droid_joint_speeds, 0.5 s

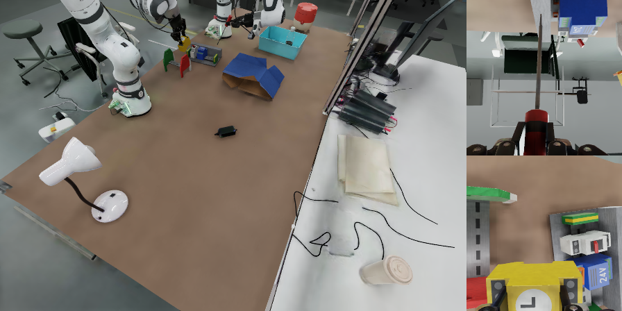R joints 76 -17 15 -157 13 161 -103, 7 -56 200, -2 35 -94, -4 94 35, 45. L joints -3 21 -31 -117 -32 76 -33, 201 200 253, -95 -11 -30, 11 -99 -1, 23. Camera 844 -1147 858, -21 55 -81, 90 44 6

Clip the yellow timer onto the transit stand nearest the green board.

[0.19, -0.47, 0.25, -0.37, 0.12, -0.10, 0.40, 0.95, 0.00, 0.00, 0.00, 0.00, 0.00, 0.00, 0.00, 1.00]
